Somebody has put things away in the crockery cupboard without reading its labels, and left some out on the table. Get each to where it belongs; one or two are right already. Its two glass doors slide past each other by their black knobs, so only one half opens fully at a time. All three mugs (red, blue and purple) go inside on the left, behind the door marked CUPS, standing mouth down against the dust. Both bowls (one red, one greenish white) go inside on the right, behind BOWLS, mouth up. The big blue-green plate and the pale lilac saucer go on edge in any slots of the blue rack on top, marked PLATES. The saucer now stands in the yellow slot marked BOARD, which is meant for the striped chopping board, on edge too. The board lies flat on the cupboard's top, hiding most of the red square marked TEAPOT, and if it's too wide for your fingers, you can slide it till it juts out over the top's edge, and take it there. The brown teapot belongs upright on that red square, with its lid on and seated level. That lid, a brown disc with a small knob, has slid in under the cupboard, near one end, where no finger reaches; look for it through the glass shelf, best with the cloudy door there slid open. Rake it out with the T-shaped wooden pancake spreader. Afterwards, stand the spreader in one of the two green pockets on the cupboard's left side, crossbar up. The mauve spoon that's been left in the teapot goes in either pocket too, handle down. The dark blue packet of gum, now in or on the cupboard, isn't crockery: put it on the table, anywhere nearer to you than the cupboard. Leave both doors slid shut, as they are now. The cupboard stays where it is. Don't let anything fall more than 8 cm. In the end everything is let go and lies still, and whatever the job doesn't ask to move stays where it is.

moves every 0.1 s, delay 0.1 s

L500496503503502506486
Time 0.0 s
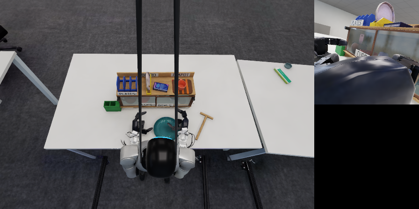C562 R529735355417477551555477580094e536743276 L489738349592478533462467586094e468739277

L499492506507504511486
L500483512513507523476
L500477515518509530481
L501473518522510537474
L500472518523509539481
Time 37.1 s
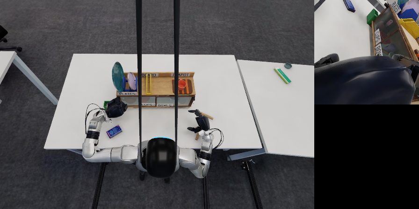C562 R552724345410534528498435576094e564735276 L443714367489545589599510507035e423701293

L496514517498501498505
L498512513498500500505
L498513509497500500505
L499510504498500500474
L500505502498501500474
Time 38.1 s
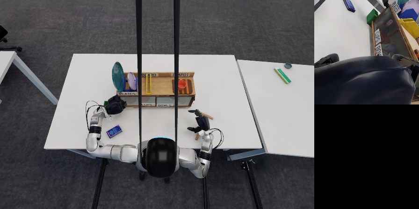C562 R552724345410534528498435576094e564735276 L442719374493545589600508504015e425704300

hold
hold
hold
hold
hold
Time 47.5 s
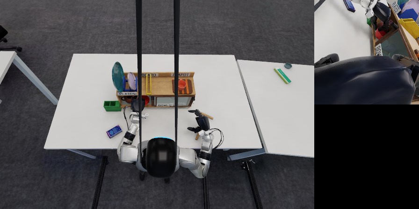C562 R552724345410534528498435576094e564735276 L475743379494587550539456581003e455736304

L503496478
L503496477
L503496477
L503496479
L502497486
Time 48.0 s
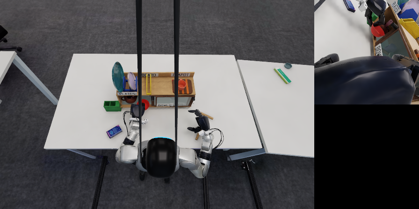C562 R552724345410534528498435576094e564735276 L475742368494586550540456581003e453738296

L502498493
L501500497
L501501498
L501501498
L501501498
L501501498
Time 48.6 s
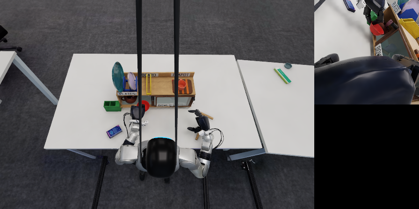C562 R552724345410534528498435576094e564735276 L475741366494586551540456580003e453738293

hold
hold
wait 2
L499501493499505500500
L498501486499510501500
L509500482498520502500
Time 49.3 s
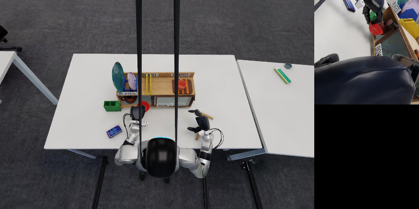C562 R552724345410534528498435576094e564735276 L475741365493586551541456580003e452738292

L519499483499527503500
L534500487499536504500
L543502489498542504500
L552502490497548501500
L554504487495550499500
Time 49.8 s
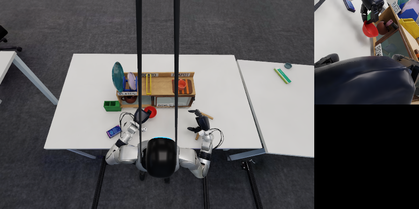C562 R552724345410534528498435576094e564735276 L486741358511586549579462549003e442731294

L548511481493544497500
L540517475493536496500
L522526482494522496500
L508529493497511497500
L498527501498503499500
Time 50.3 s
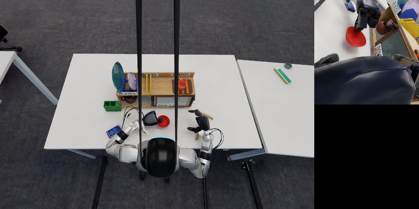C562 R552724345410534528498435576094e564735276 L504746350536588531592461503003e441728306

L497521503
L498511502499500499534
L498504503500499499534
L498500502500499499525
L498499503499499499517
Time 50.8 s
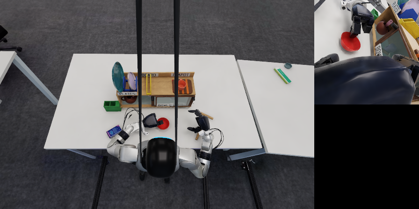C562 R552724345410534528498435576094e564735276 L504754350537588529592461500017e443729306

L498499503499499499512
L498499503499499499509
L499498502500499499507
L499497502500499499506
L499498502500499499506
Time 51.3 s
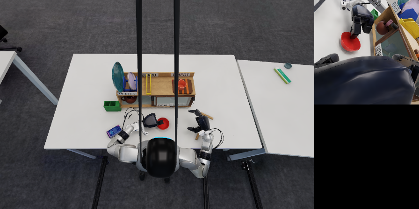C562 R552724345410534528498435576094e564735276 L503754350537588529592461500026e443729306

L499499501500499500506
L500499501500500500506
L500500500500500500505
L500500500500500500505
L500501499500500500505
L500501499500500500505
L496490496500500500505
L493480493500500500505
L490471491501500500505
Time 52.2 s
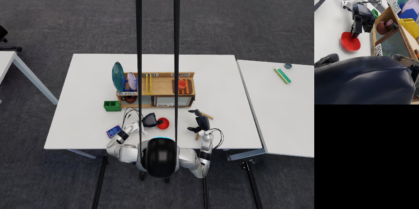C562 R552724345410534528498435576094e564735276 L502753350537588529592461501027e441728305

L489468492502499500505
L477475503506494504525
L466482513510490508525
L450491527516484514540
L440497535522481519534
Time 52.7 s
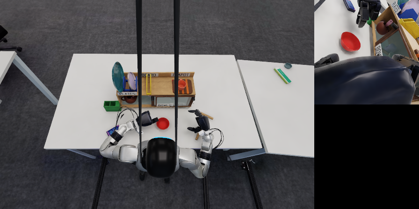C562 R552724345410534528498435576094e564735276 L491743351528588539594467506042e434723301

L433499539525480523540
L429499539525480525537
L437497539522484522529
L446497538518487519520
L468498533511492512513
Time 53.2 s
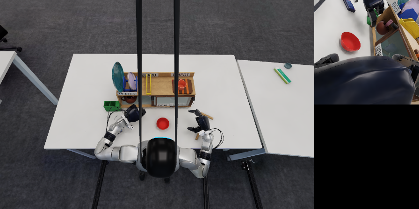C562 R552724345410534528498435576094e564735276 L468743365492574567597490523079e430719298

L485499528505496506510
L495501516501498503508
L496503507500499502507
L496502501500499502506
L497501501500499502506
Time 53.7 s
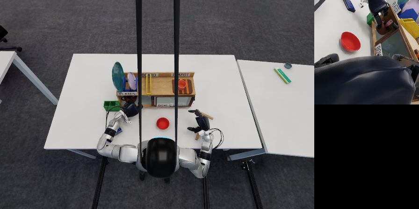C562 R552724345410534528498435576094e564735276 L461743376481566573596496528087e432719303

L497500501500499501505
L497499501501499501505
L498499501501500501505
L498499501501500501505
L498499501500500500505
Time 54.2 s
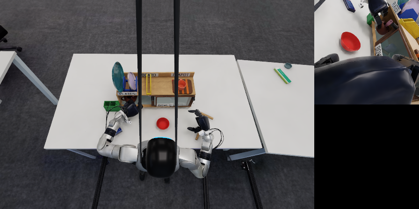C562 R552724345410534528498435576094e564735276 L461743376481566573596497528087e432719303

L498499501500499500505
L499499501500500500505
L500499500500500500505
L500500500500500500505
L500500500500500500505
L500500500500500500505
L500499508500500500505
L500497516500500500505
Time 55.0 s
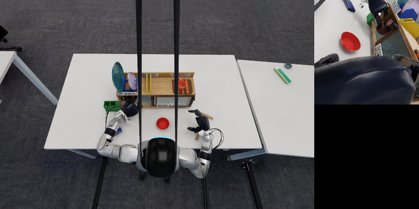C562 R552724345410534528498435576094e564735276 L460742376480565573596497529087e432719304

L499499518500500500505
L498504515499500500505
L497509512499500500505
L496512511499500500505
L496512510499500500505
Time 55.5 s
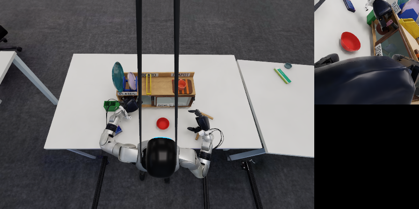C562 R552724345410534528498435576094e564735276 L460742384480565573596496529087e435719310

L496510510499500501505
L497507509500500501505
L498507508500501500505
L499506506500501500505e502495508
L498505505500500500505e501494507
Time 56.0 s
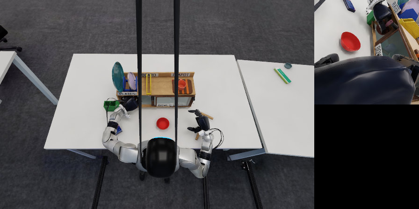C562 R552724345410534528498435576094e564735276 L458745388481565573596497528087e437719313

L499504503499499500460
L499503501499499499460
L498502501499499500460
L498501500500499500460
L498502500499499500460
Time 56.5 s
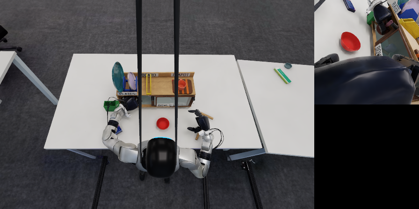C562 R552724345410534528498435576094e564735276 L459746389481565573596497527083e438717315

L498501500
L498501500
L498501500
hold
hold
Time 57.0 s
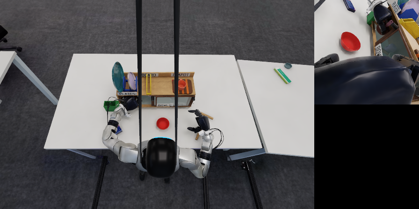C562 R552724345410534528498435576094e564735276 L459746389481565573596497528083e437717315

L501498499
L503494497
L503494493
L504495490
L503495490
L503494489
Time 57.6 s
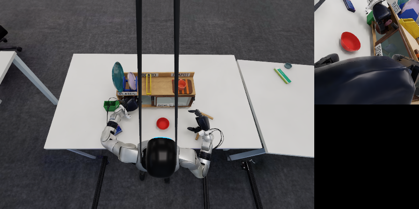C562 R552724345410534528498435576094e564735276 L459746386480567571596498529082e436717313

L504494489502501499460
L505494489503501499460
L505493489503501499460
L505493489502501499460
L506493489
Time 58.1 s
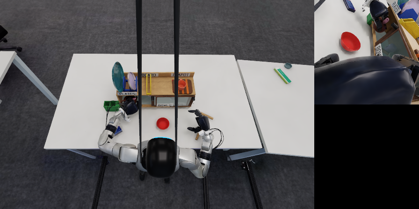C562 R552724345410534528498435576094e564735276 L459746380479567571596499529079e433717308

L506492489503501498490
L508492488503501498490
L508491487503502498490
L508491487503502498490
L508491487503502498490
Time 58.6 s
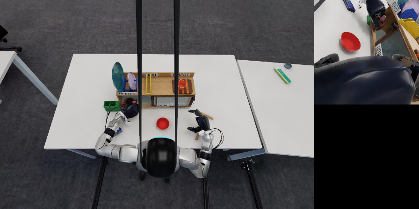C562 R552724345410534528498435576094e564735276 L459746374478568570596500530079e431717302

L507491486504502498490
L507491485504502498490
L510488488503502498490
L513483492503502498490
L511485496503502498490
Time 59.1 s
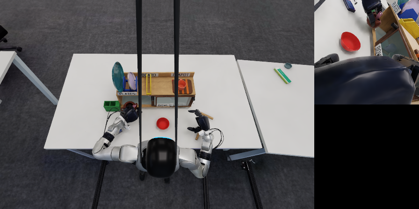C562 R552724345410534528498435576094e564735276 L460746367478568570596500529079e429716297

L507490499503502498490
L505493501503501498490
L504494501503501498490
L504494501503501498490
L504494501503501498490
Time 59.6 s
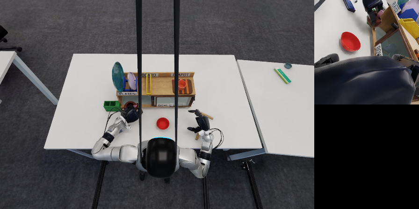C562 R552724345410534528498435576094e564735276 L461743366479568571596500529079e428715297

L504495501502501499490
L503497500
L502498500
L500499500
hold
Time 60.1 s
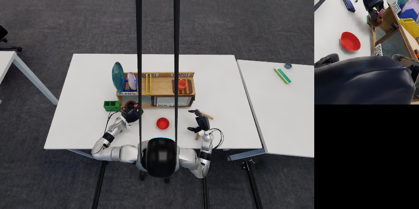C562 R552724345410534528498435576094e564735276 L462742366481566572596498528078e428715296

hold
L510501492499507501490
L520502485498513502490
L536505470496523503490
L545508460494529503490
L546514457493529501490
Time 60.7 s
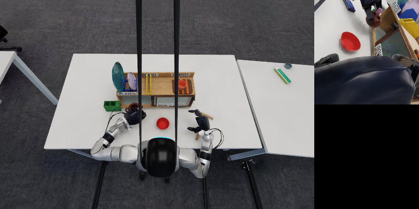C562 R552724345410534528498435576094e564735276 L470742360492568573599500511078e428714296

L542520458493526500490
L525529473495516500490
L512534486496509500490
L501532495498503500490
L498527497
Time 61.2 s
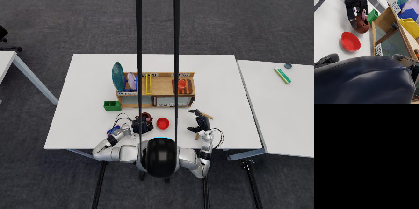C562 R552724345410534528498435576094e564735276 L482751348512572569599499484078e429717296

L499516497499501501519
L501509497498501501519e500499503
L501505497498501500516
L500505496497501500511
L500506495497500500508
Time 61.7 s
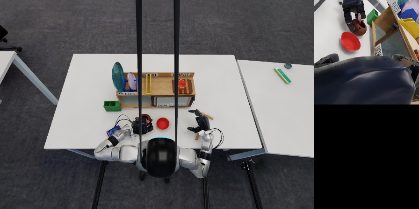C562 R552724345410534528498435576094e564735276 L482755349512571570598500483084e430719296

L501505495497501500507
L501504496498500500506
L500503497498500500506
L500502499499500500505
L500501499499500500505
